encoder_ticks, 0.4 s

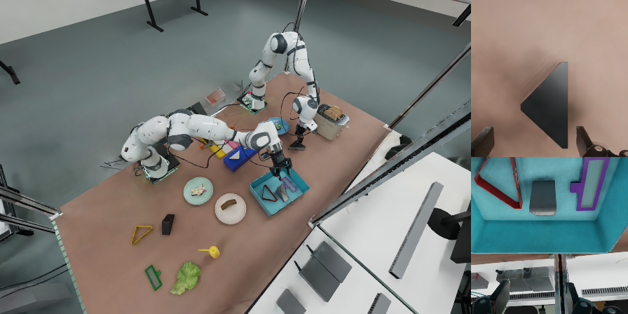R joints 36 48 12 -67 -60 129 -91, 703 -7 225, 70 -11 -71, 19 98 3, 61. L joints 11 18 -25 -126 11 142 -67, 535 390 92, -1 1 -100, 71 -71 -2, 84. Camera 871 -572 1204, -40 38 -83, 68 73 0
2461,2592,2181,1291,1363,3519,1007,61,2175,2256,1763,612,2175,3662,1291,84

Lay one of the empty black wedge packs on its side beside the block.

2461,2591,2181,1290,1363,3519,1007,61,2159,2337,1796,644,2211,3711,1278,84
